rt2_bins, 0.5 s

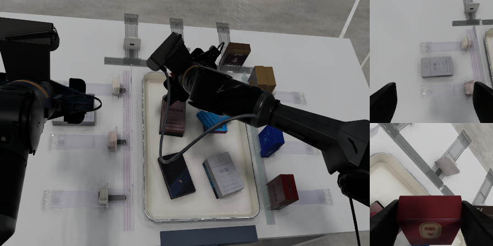R 429 34 123, 69 -2 -72, 55 -64 54, 54. L 279 284 259, 63 -2 -77, -4 -100 0, 72. Camera -8 199 719, 45 -23 -87, -9 -97 21

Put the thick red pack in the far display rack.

0 137 122 131 180 127 76 129 128 128 128 128 128 128 73
